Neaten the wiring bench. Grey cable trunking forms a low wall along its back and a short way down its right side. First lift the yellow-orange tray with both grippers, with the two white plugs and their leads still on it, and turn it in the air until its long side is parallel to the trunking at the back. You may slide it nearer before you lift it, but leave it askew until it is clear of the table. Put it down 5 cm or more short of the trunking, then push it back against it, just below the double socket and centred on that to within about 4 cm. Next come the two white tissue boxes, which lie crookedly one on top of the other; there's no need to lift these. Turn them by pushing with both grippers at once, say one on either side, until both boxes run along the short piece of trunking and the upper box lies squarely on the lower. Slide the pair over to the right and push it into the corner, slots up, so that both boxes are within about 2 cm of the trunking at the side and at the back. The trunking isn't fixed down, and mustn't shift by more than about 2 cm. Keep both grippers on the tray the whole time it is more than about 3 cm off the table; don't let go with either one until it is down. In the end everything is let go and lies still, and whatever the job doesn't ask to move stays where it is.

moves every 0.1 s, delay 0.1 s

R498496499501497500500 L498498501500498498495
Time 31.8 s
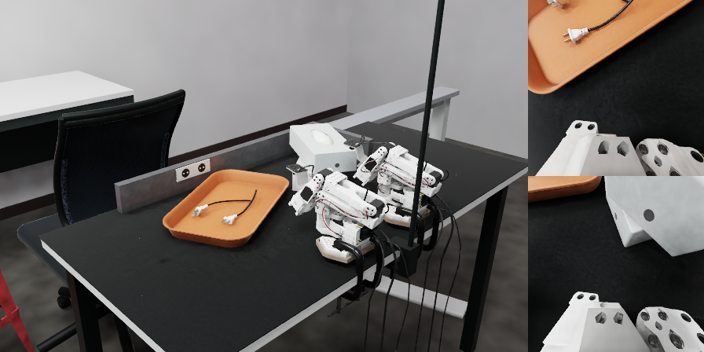C524 R561651574459584536557493582112 L520653533461587531577512562112

R497492499503493499500 L495494502501494497495
R493485498505487498500 L492489503502489496484
R490480497507482497500 L490487503503486494487
R488478496508481498492 L489487503504484495479
R489479496508481499492 L489489503504484495486
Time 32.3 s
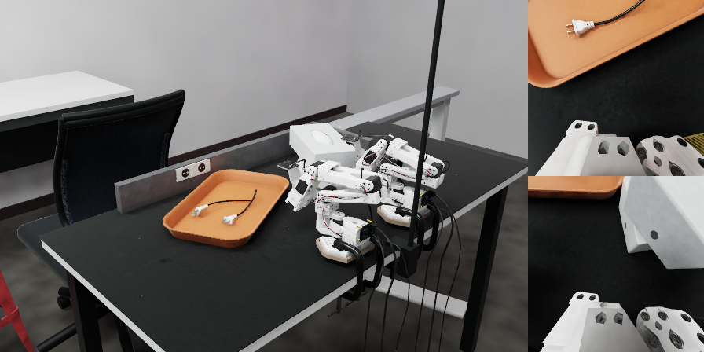C524 R557642573454583532534484592107 L517650534468592525564502577088

R489481496508481498485 L490491502504484496479
R489482496508481498490 L490491501505483497486
R488483496508482498479 L490493500506483498479
R487484496508482498484 L491494500506483498486
R486488497508482497469 L491494500506482498481
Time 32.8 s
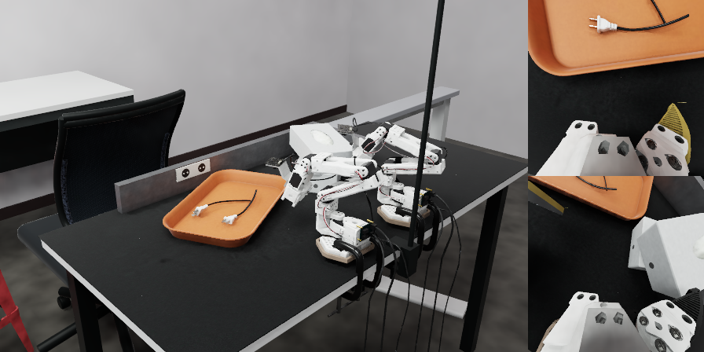C524 R551634570448581526502470596078 L514647534469592522539491592058

R486492498508483497477 L491494499506482498488
R485495499507485498472 L491495499507482498488
R484497500507485498483 L491496499507482499493
R484499501507485497487 L491496498507481499495
R484501502507486497495 L491496497507481499500
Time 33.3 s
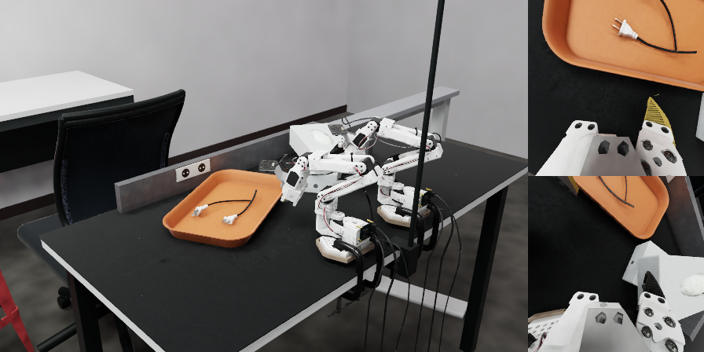C524 R544633570447582522478461589044 L511646534467592521510482598044

R484503502507487496500 L491496497508481500500
R483503503507487496500 L491496497508481499500
R483503503507487497500 L492496496507481499500
R484505502506488497500 L492497496508481499500
R485505502506488496500 L491497496508481500500
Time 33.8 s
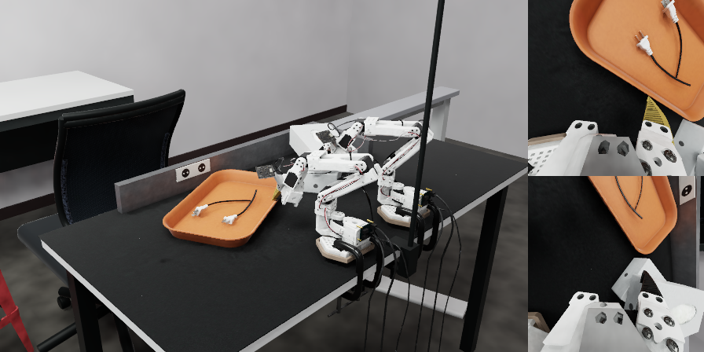C524 R535636571449584520456455578042 L508645532464591520476470592043

R485505502507487496500 L491497496508481499500
R484505503507487497500 L492498495508481499500
R484506503506488497500 L492497495508481499500
R485506502506488497500 L492498495508481499500
R485506502506487497500 L492498495508482500500
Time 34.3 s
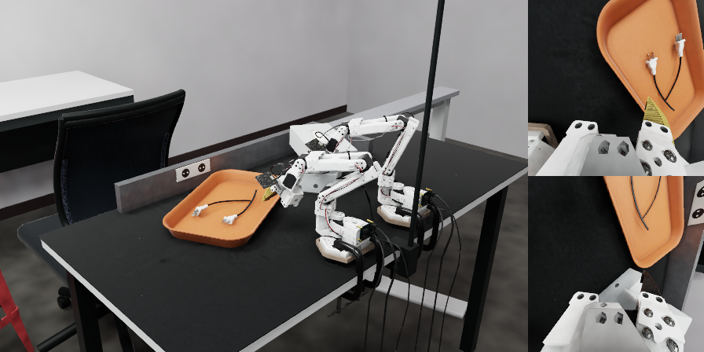C524 R528640572452586517437453561042 L504645530461590518446461575043

R485506502506488497500 L493498494508482499500
R485506502506488497500 L493498494508481499500
R490502501504492499500 L495498497505489500500
R492501501504493500500 L495498497504491500500
R490503501504491499500 L495498495505487500500
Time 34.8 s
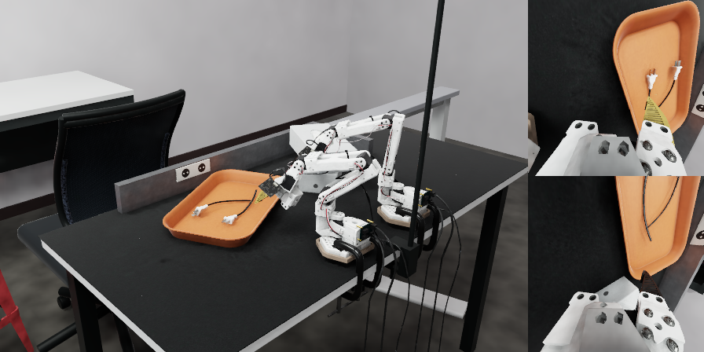C524 R522643573454587516425452547042 L502645528459590517428457555043

R490503501504492498500 L495498495505488501500
R494500500503495500500 L496498497503493501500
R495500500502495500500 L496498498503493501500
R494502501503494499500 L496498497504491501500
R493502501503493499500 L496498496504490501500
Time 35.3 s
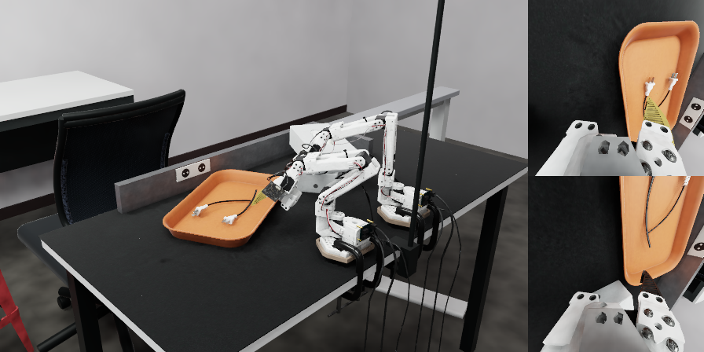C524 R518645573456588515420453537042 L501645527457589516420455540043

R493502501503493499500 L495498496504490501500
R494501500503494499500 L496498497503492501500
R497500500501497500500 L498498498502496501500
L498498499
L497497499
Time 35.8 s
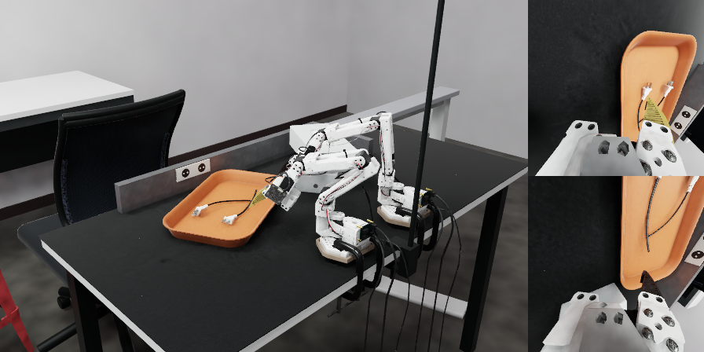C524 R517645574455588515418453532042 L500645526457589516418454533043

L497497499
L498498499
L499498499
hold
hold
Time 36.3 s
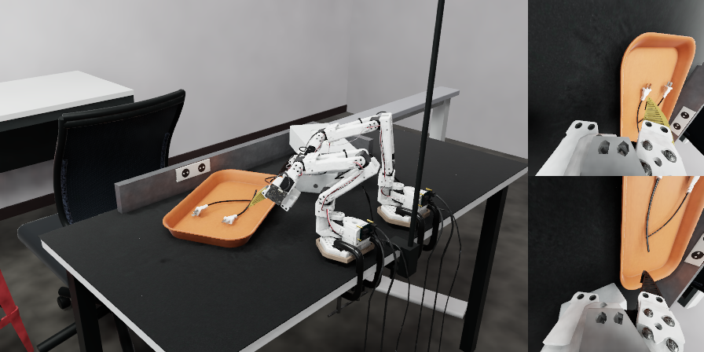C524 R517645574455588515417453531042 L500645526456589516417454532043

hold
R497504501 L497504500
R495508501 L494507500
R492512502 L492512501500499500495
R489515503 L490515502500500500495
R489516503500499501489 L490517502499500499490
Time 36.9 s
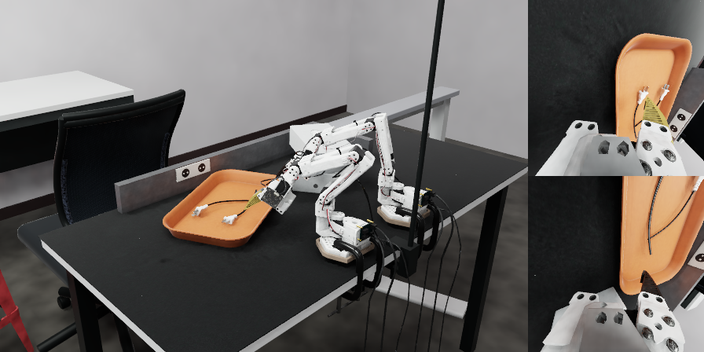C524 R513651575456588515417453531041 L495650527454587516418451530038

R488515504501500501489 L489516503500500500492
R489512504500500501486 L490514503500501500488
R491510503500500500492 L491510503500501500492
R495505502500500500471 L495505502500500500471
R498501501500500501474 L498501501500500500474
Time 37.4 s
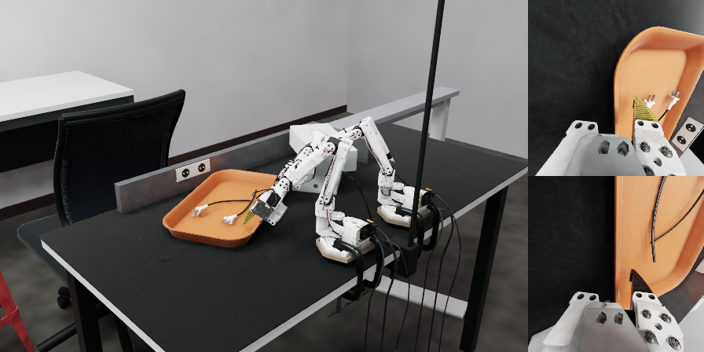C524 R509656576455588515417452530009 L492655528454588515418452530010

R500501500500500500487 L500500500500501500486
R501502500 L500500500500501500495
R501502500 L500500500500500500495
L500500500500500500495
R501499499501500503496 L500498500501500503495
R502497499502500507496 L501496499502500507495
R501489495503499512496 L500488496503500513495
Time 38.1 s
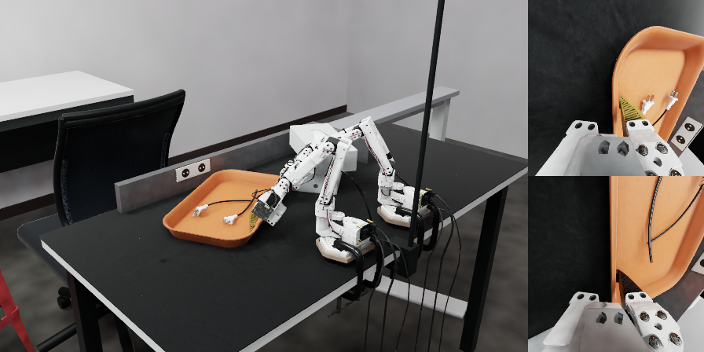C524 R508655576450585516420448529005 L492655528451586516419449529006

R500482492503499514496 L499480493503498516495
R496473491502499512496 L495474491501498513495
R493465491501499509496 L491468491500498511495
R492461491500499508496 L491466491499497509495
R491458491500499509496 L490464491499497509495
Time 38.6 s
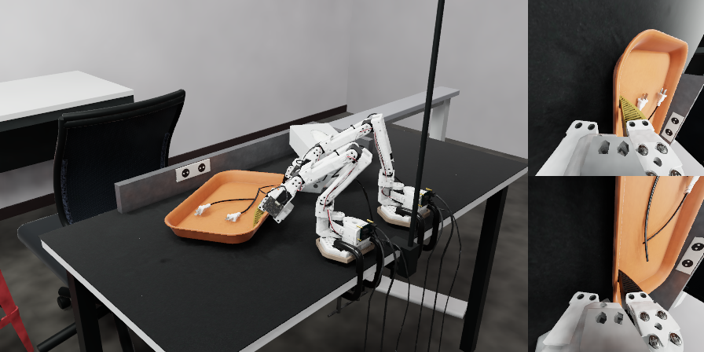C524 R511649571445582515422443526006 L494647523443581514424442528006

R489462493501498509496 L490469493499498508495
R490468495501499508495 L492475495500498507495
R492475498501500507495 L494483497500499506495
R493480499501500508495 L494488499501499506495
R494483500501500508495 L495489500501499506495
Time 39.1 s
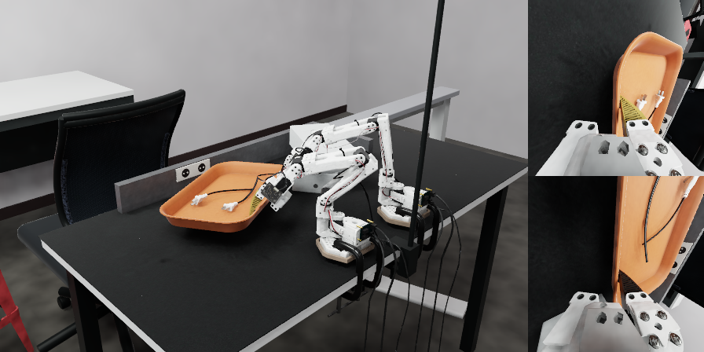C524 R509642569444582513422442525006 L492641521441580511425440527006

R494483500501500508495 L495490500501500506495
R494483500501500507495 L495490500501500506495
R494483500501500507495 L495490500501500506495
R495487500501500506495 L496493500501500504495
R497491500501500504495 L498496500
R498494500
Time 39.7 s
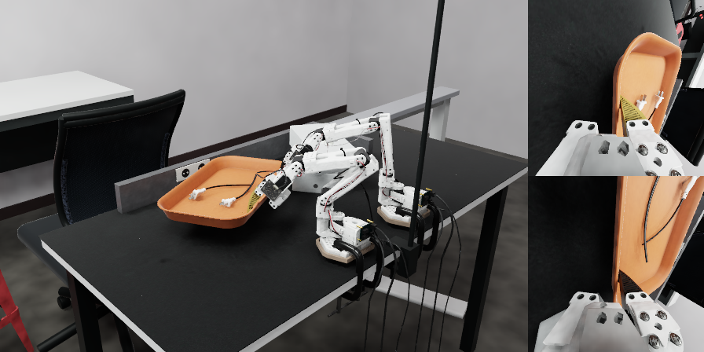C524 R508639568440579514425439525006 L491638521437577512427437526006

R498496500
R499497501
R499498500
R499498501
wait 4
R502499497498502501495 L497500499498502501495
R504499495496503502495 L494499499496503501495
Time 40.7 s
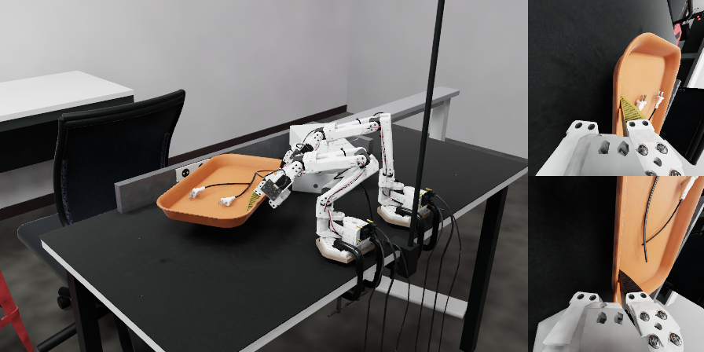C524 R508638568439578514426438526006 L490638521435575512429435528007

R509500489492506504495 L486499500493506502495
R514504484488508504495 L481501501490509504495
R514505481487507506495 L478501503490510506495
R512505480487506508495 L477500505490510508495
R509512483490504507494 L482505505493508507494
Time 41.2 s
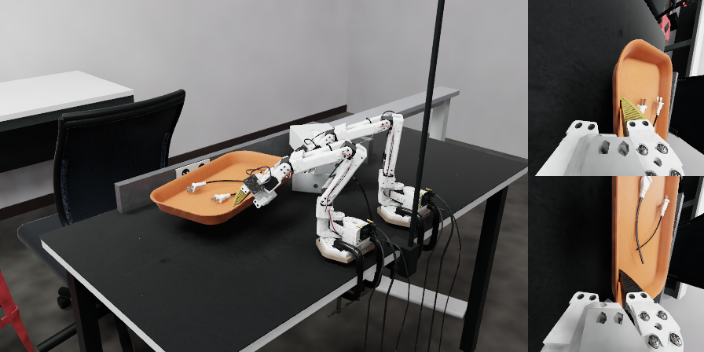C524 R512636561429570509442435549007 L480638522430571511442435549007

R506519487493502505494 L487511504495506505494
R505528494496501500494 L493520503497503501494
R505535498498501496494 L498526502499501498494
R505540500498501492493 L502530502498502496494
R506541501498502491493 L502530501498502494494
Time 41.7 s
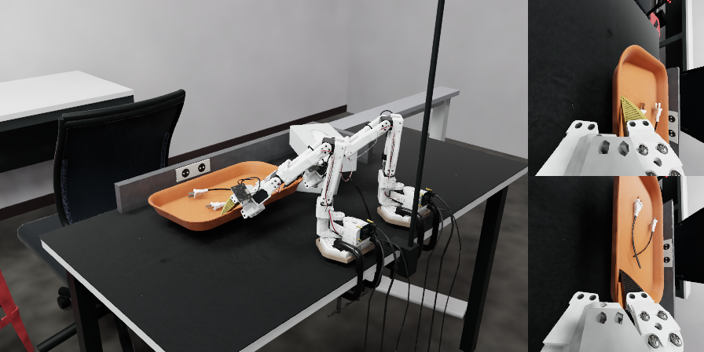C524 R512647558424565506448434555008 L476648522428569511447436556007

R507536501497503488493 L503525502497502491494
R507531501496503485493 L502520503496503490494
R507526502495504482494 L501516503495504488494
R510525501495505479494 L503514502495504485495
R510520501497503485522 L504510501497503489523
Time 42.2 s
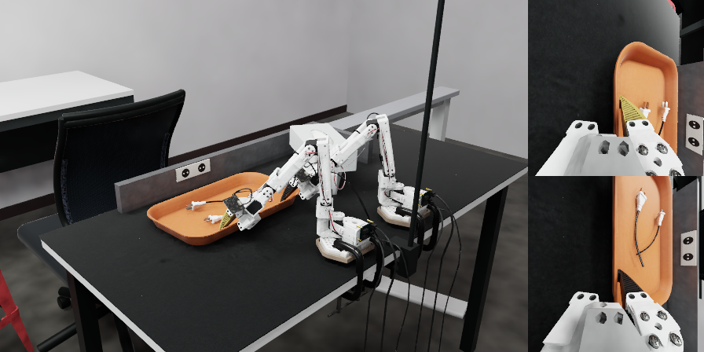C524 R510652558432573505444444561006 L474653523437577510443445561006

R511518501499501490523 L506507501498502494523
R512518501499501491518 L507507502499501496518
R512518501499501490500 L506507502500501496500
R513518500499500490500 L507508501499501495500
R512517500499500491500 L507507501499501495500
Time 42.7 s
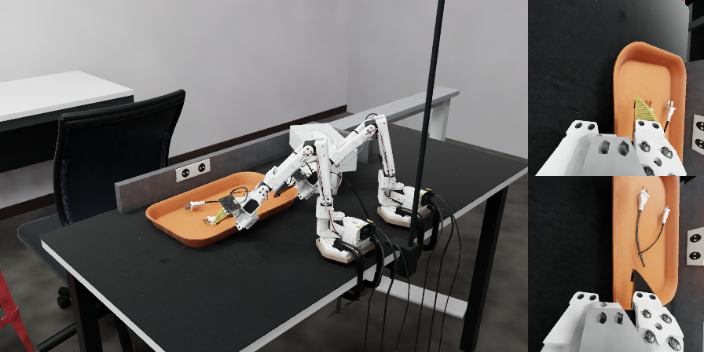C524 R510652558433574505444445561028 L474654523439578509442447562028

R510514500499501492500 L505505501500500497500
R511511497499499494500 L506504498
R510506495500498496500 L507503496500499498500
R504504500 L501501500
R497501504501501499500 L496501505501501499500
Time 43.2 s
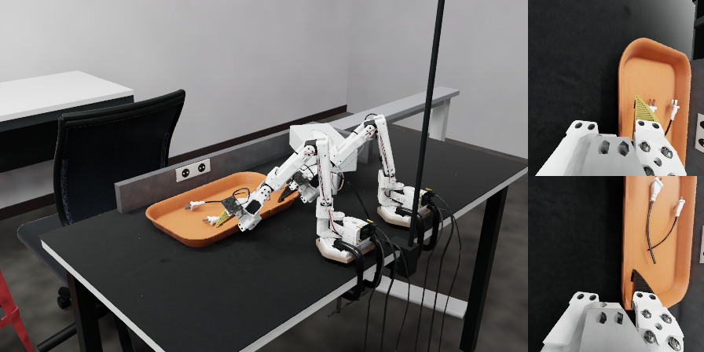C524 R512655558438578505440449562028 L475655523440579509441448562028

R492501510501502498500 L490500510501502498500
R487501515502502497500 L487501515502503497500
R485501518502503497500 L485499517502502498500
R486501517503502497500 L483497519503502499500
R486500516503501498500 L485498517502502500500
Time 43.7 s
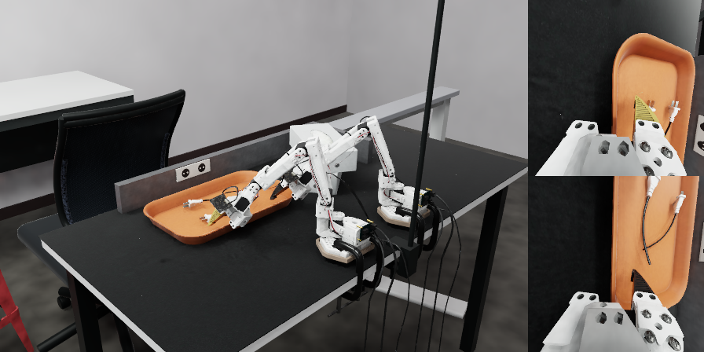C524 R505656564442581509441450563028 L469656529445583513440450563028

R488499514 L487497514502502500500
R490499512502501500500 L490498511
R495499508 L494498507
R496499507 L495498506
R495500507501500499500 L494499507501500500500
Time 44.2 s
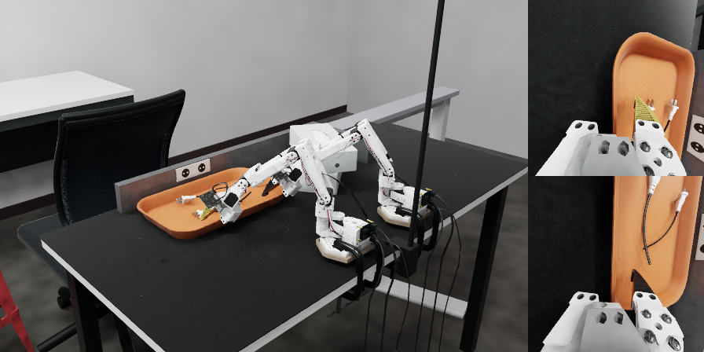C524 R502656568443581511441450563028 L465656533446583515441450563028

R494499508 L494498508
R495499508501500499500 L494498507501501500500
R495499508 L494499507
R495499507 L494499507
R497499505 L497498504
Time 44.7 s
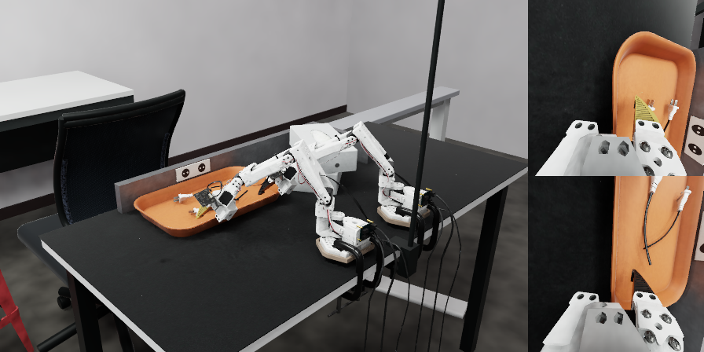C524 R499656570445582512440451563028 L463656536448584516440451563028

R498498505 L498497503
R500499504 L499498503
R500499504 L499498503
R500500503 L499498503
R500500503 L499497503
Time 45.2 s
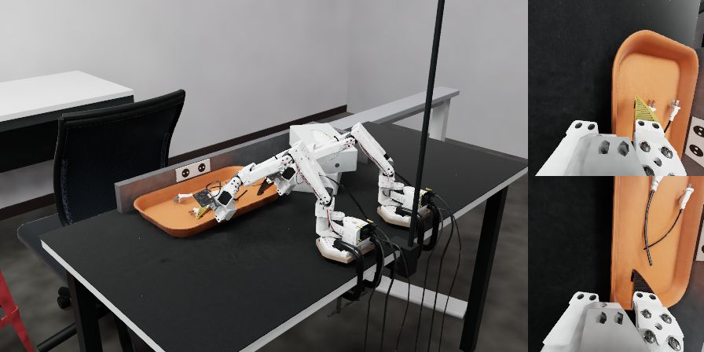C524 R499656570445583512440451563028 L463656536448584516440451563028

R500499503 L499498502
R500499502 L499498502
L499498502
L499498501
hold
L499499501
hold
R503500497500499500505 L502499498500499500506
R506500494500499500505 L504499495500499500506
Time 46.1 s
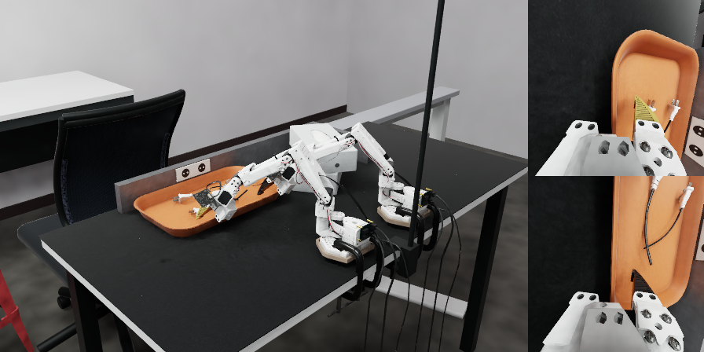C524 R500656571445582512440450563031 L463656536448584516440451563031

R511493490500498500514 L510493491500498500514
R516490486500497499512 L516490487500497499511
R518482486500497500512 L519483486500497499512
R521477488500498499507 L522478486499497498507
R522471492502496499500 L522477494497503499506
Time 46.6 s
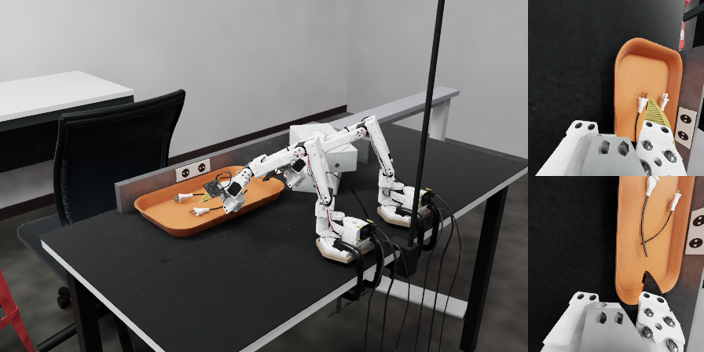C524 R507646569442580513442447562048 L469643534442579518443445561047

R524470497504495498500 L524483502495509498500
R521474503506494498500 L520489507493513500500
R517481507508493497500 L516496511493515501500
R515485508507494497500 L514501511492515500500
R514486507507494497500 L512501512492516501500
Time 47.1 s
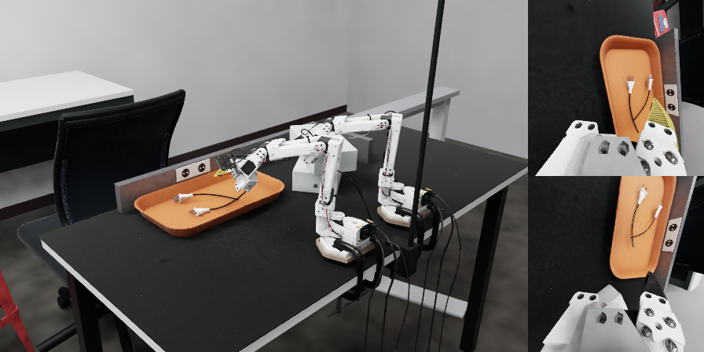C524 R517631572442579518434441546049 L477634540442577525466449579050

R513487508508494497500 L511502512492516502505
R511486509508495498500 L511502512492515502505
R511487509508495498500 L511503512493515503505
R511486509508495498500 L510504512492515503500
R511488510508495497500 L510504512492515503500
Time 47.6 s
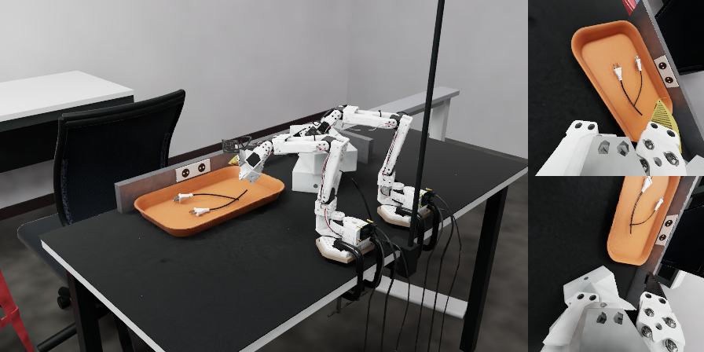C524 R523625578444579525428439532049 L482633548443575533494456590056

R511489510509495497500 L509504512492515504500
R512490511509495497500 L508503512493515505500
R512491511509496497500 L508503512493515505500
R512494512509496496500 L507503513493515506500
R513495512509496496500 L507504513493515506500
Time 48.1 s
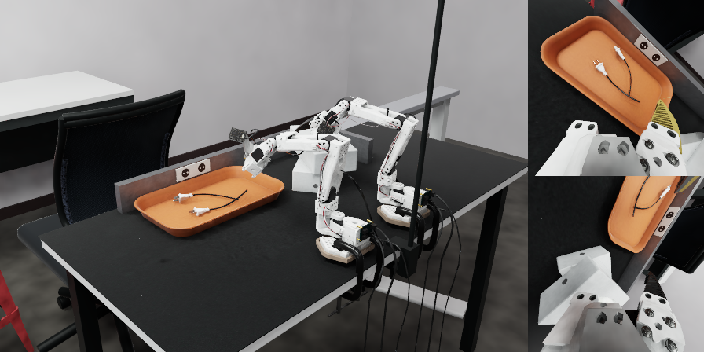C524 R530620586446576536422439514049 L486630558444570544530468590056

R514495513509497496500 L507505512492515505505
R514497512508497495500 L507506512492514505505
R514499512508497494500 L507505512493514506505
R515500513508497493500 L507505512493514507500
R515501514508497493500 L507506512493514507500
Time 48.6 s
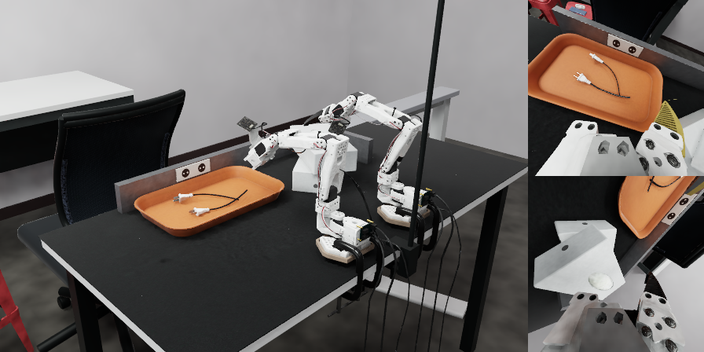C524 R538617595452573548416445500049 L490629566447566553559484579061

R514501514508498493500 L506506512492514507500
R514501514508498493500 L506507512492514508500
R515501515509497492500 L506506513493514509500
R515502516509497491496 L506507513493513508505
R514503515508497491500 L505506512493513508505
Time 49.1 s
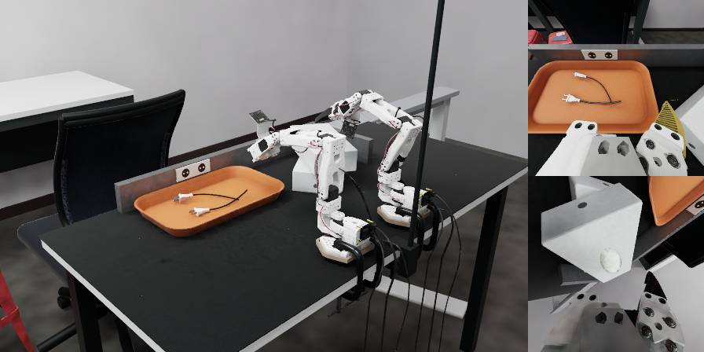C524 R547616604460570559410459487047 L494629575451562561580504560064

R514504515507497490500 L505507512493513509505
R515505516507497489500 L504507513493513510500
R515505517507497489500 L504508513493512510500
R515505517506497489500 L504507513493512510500
R515504517507496489500 L504508513493512510500
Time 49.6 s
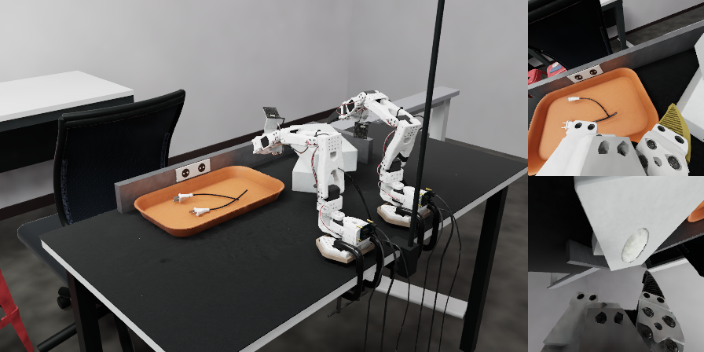C524 R556618613472569567404482478045 L497628584454556569589527537067

R515503518507496488500 L504507513494512511500
R515504518506496488500 L504508513494512511505
R515504519506495487500 L503507514494511511505
R515503519506495487500 L503508514494511512505
R516504519506495487500 L503508514494511512500
